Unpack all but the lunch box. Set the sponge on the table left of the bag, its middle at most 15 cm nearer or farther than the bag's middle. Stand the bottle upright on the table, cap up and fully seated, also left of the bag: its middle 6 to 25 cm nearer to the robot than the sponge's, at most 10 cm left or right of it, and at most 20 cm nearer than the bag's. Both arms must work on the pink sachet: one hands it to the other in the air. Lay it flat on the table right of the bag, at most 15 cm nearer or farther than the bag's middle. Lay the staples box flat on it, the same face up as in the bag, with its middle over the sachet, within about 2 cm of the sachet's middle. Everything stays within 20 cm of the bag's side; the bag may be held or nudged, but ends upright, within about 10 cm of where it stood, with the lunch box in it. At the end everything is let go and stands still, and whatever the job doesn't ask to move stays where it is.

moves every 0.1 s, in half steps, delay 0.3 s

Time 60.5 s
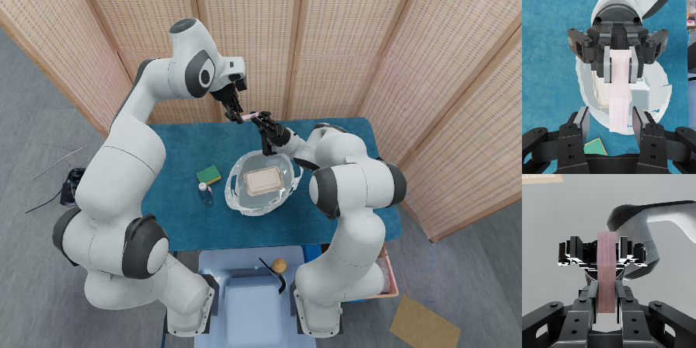C560 R499677402436423495507500400015e561647323 L489680404534594503509500400039e434637288

R495508506 L508498497
R495508506 L504498498
R495508506
R495506506
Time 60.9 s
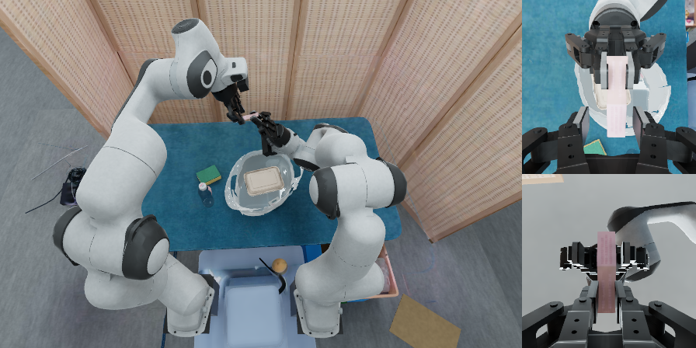C560 R499677402436423496507500400015e561647323 L491680403534594503508500400040e435637288

R506516505 L493480502
R516526506 L486464501
R551538500512506481490 L459440498
R585548495522512463490 L430422494
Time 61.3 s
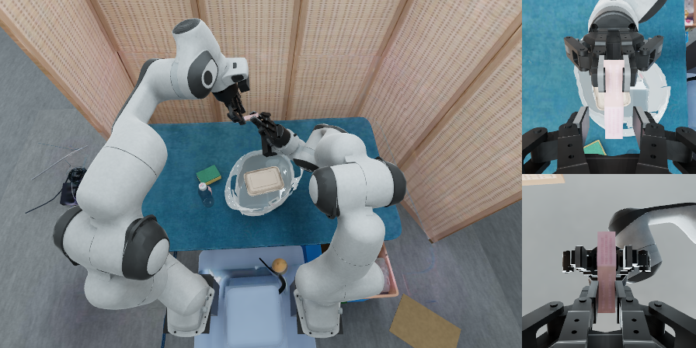C560 R499678403436423496507499400015e561648324 L491680403534594503507500400040e435637288

R624550490535522440490 L396436490
R647548489543530423490 L372456487
R651544482552530412490 L359478484
R643540475559528408490 L356492481
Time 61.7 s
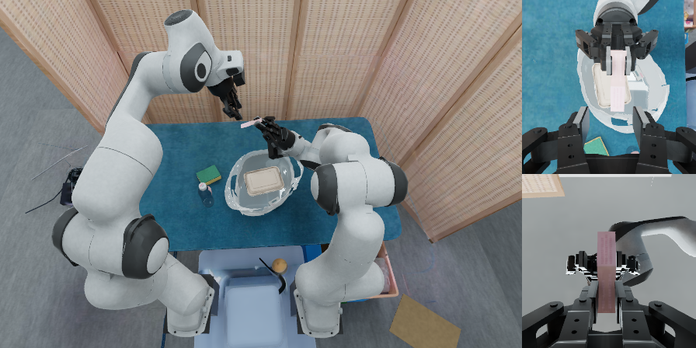C560 R505685402429430494506503400015e564648324 L487673403534594504509501400040e434637287

R626548473563520406490 L363498479499506501500
R615558474564514407490 L370500477499506501500
R604572477566508409490 L398500479497506500500
R601582480566502409490 L424500480497506500500
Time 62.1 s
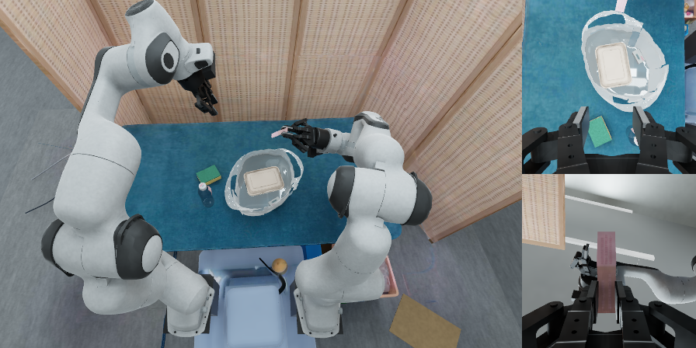C560 R528695401405469493499524403015e571644315 L467669403534594504510501401040e431637285

R598592480566496409490 L458500484499506501500
R595596481564490410490 L479500487499506501500
R590602481563482412490 L492500488499506501500
R582610477562478410490 L494500486499506501500
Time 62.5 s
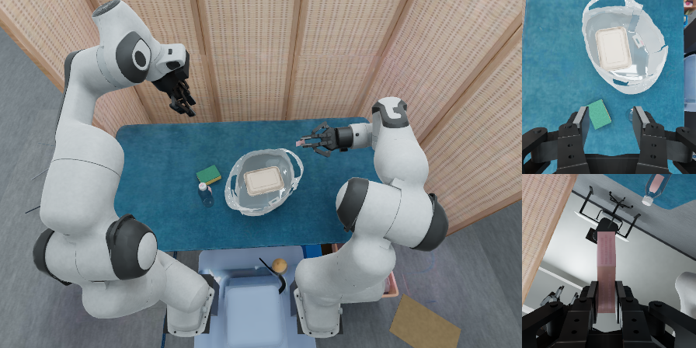C560 R546708398402520495514550415015e572640303 L452669401534594504510501401040e429638283

R571622475559472410490 L494500486499506501500
R561630471556466411490 L494500486499506501500
R552638469550460411490 L494498489
R546646469546456410490 L495498493
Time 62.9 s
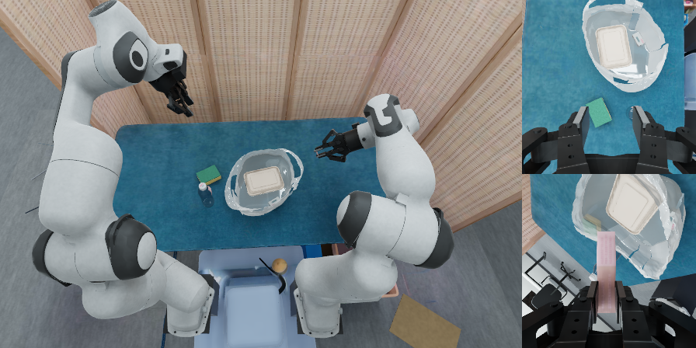C560 R562725398423564501547558434015e571638294 L451669401534594504510501401040e428638283

R539654471539452411490 L496498496
R535658470533450412490
R528660472526454424490
R524664476522458434490
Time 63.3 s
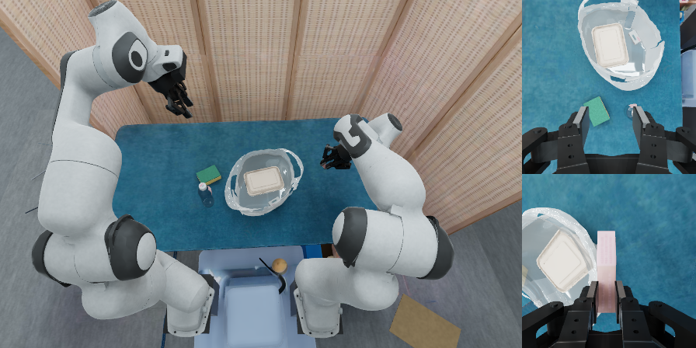C560 R572746397461592509582539459015e568637288 L450669400534594503508500400040e428638283

R519666482512474460490
R516668488506488478490
R517648493501498493490
R517628499
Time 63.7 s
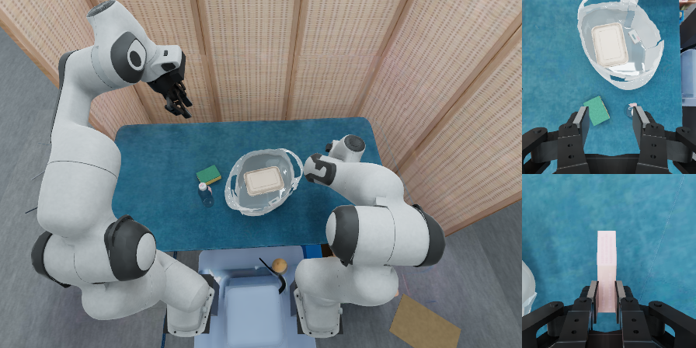C560 R576769394497598517599505484015e566638294 L450669400534594503508500400040e428638282

R513602504
R510582507
R508556509
R509538508
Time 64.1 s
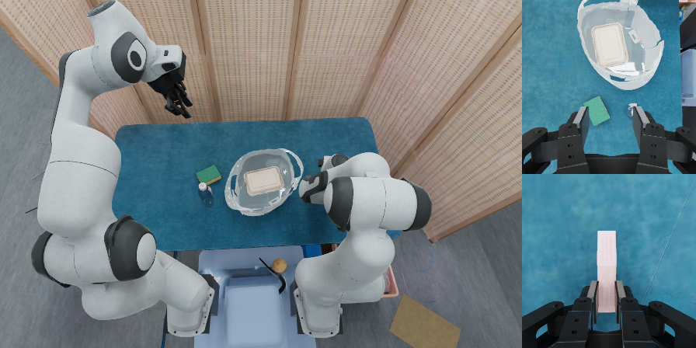C560 R577790392502598518599499489015e568642312 L450669400534594503507500400040e428638282

R510522507
R509512505
R509506502
R508506500
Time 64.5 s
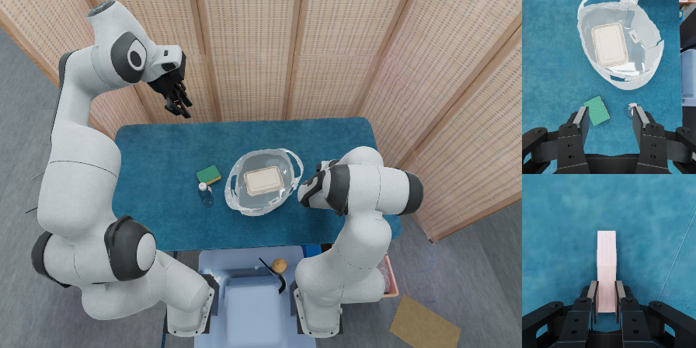C560 R577799392502598518599500489015e569647321 L450669400534594503507500400040e428638282

R508506500
R508506500
R508506500501504501521
R507506498500502500521
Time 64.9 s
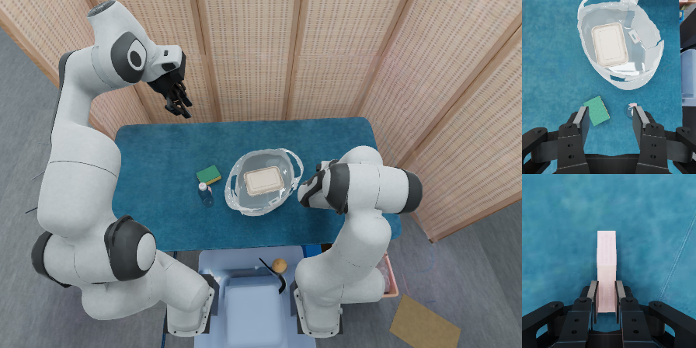C560 R577799393502598518599500489015e569647322 L450669400534594503507500400040e428638282

R505504497500502500521
R500502500500500500514
R497500500500500500505
R496500502
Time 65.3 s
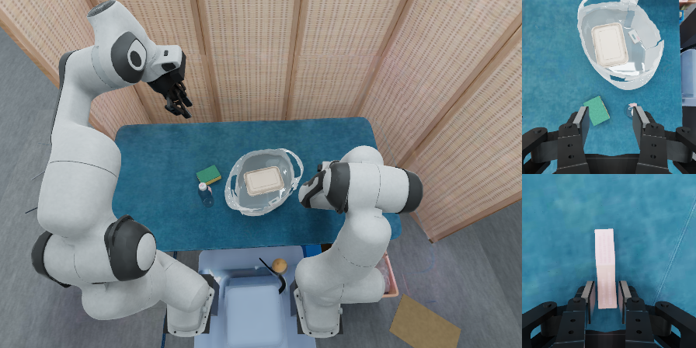C560 R579800393503598518599500487027e570647323 L450669400534594503507500400040e428638282

R496500502
hold
hold
hold
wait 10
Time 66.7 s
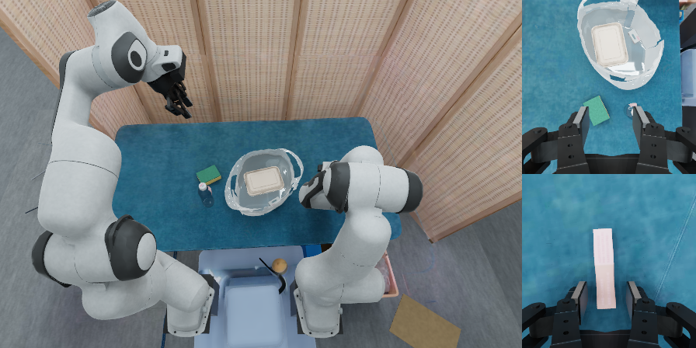C560 R579800393503598518599500487036e570648323 L450669400534594503507500400040e428638283

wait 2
R501480499
R501462499
R501412499499494501500
R500366494496486499500
R504320490493478499500
R509292484494472497500
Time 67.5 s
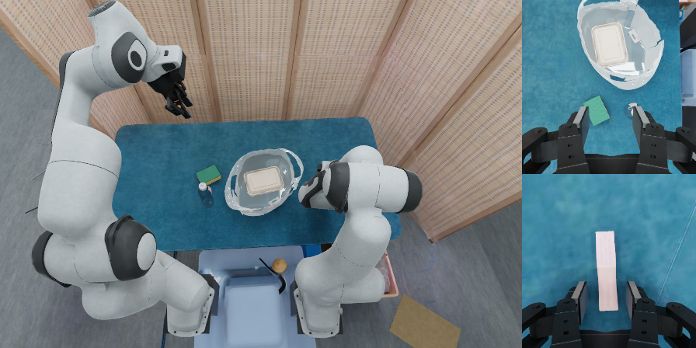C560 R578799394503598519599500487036e569647321 L450669400534594503507500400040e428638283

R501284474493468499500
R491288465493466499500
R447322455490458499533
R402356447487452499533
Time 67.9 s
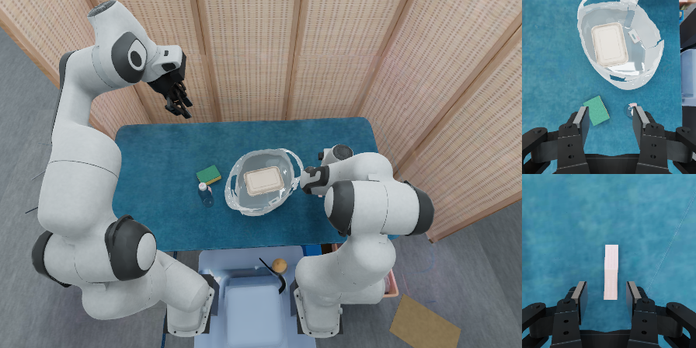C560 R577779397502599516600499496036e567640305 L450669400534594503507500400040e428638283

R357412441487448499530
R331454437484448499522
R324484436484450499514
R328496437484452499506
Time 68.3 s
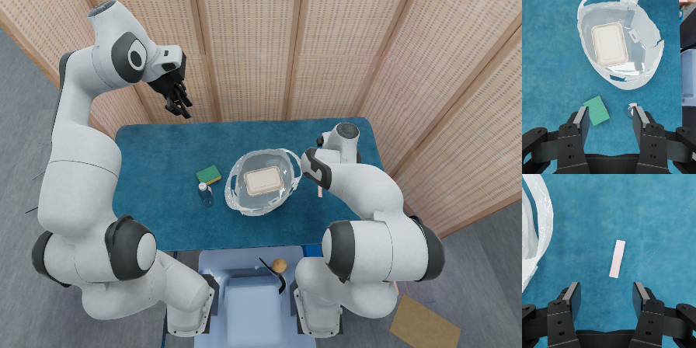C560 R570753394501599512599497515051e562637283 L450669400534594503507500400040e428638283

R340518442484452499500
R350538446482452500500
R389586457486464501500
R423628469487478502500
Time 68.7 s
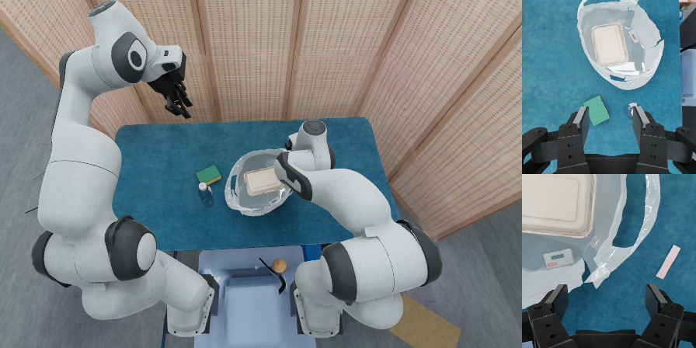C560 R542750388501600507592497539069e560637278 L450669400534594503508500400040e428638283

R465648482492490503500
R494654489493498502500
R508622491
R512586495
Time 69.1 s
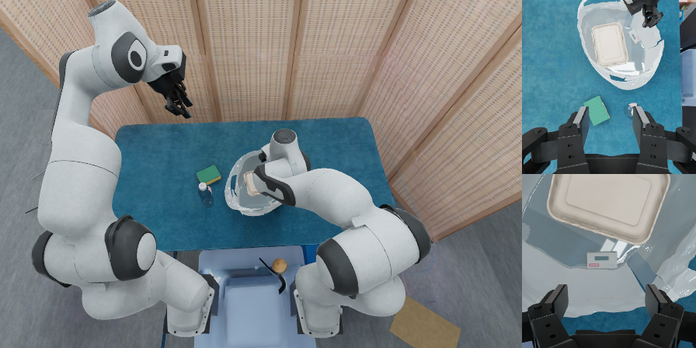C560 R524761382501600502584498555069e558637285 L450669400534594503508500400040e428638283

R514544499
R517514502
R519498503
R519490503
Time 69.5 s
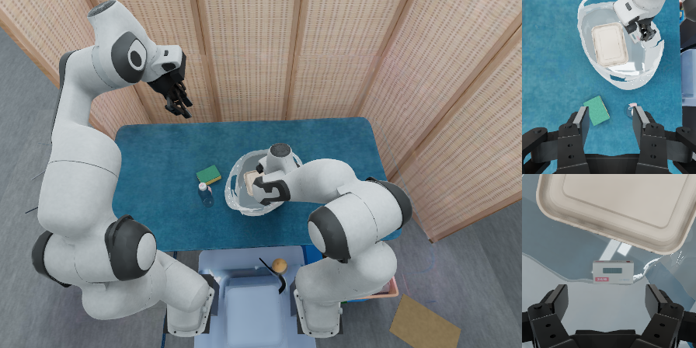C560 R522780380499600499584501555069e556639301 L450669400534594503508500400040e428638283

R519490503
R517492502
R513492498
R505492494
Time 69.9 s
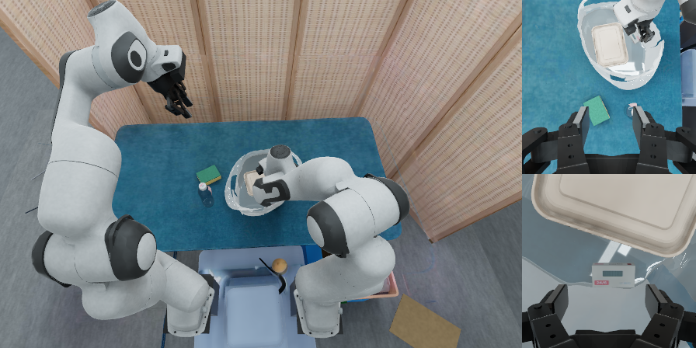C560 R522782381500600499584501555069e556640304 L450669400534594503508500400040e428638283

R501494493
R501498490
R502500491
R504502493
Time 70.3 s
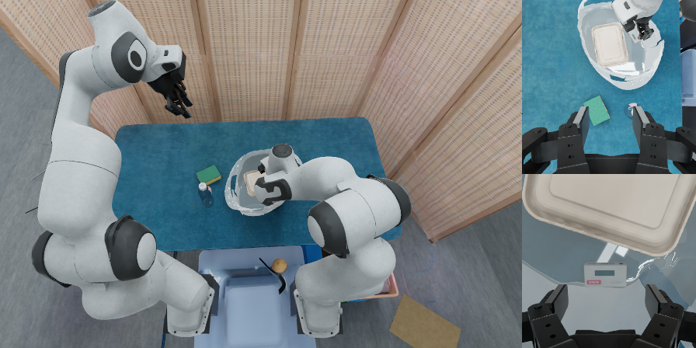C560 R524781382500600500584500554069e556640303 L450669400534594503508500400040e428638283

R503502497
hold
hold
hold
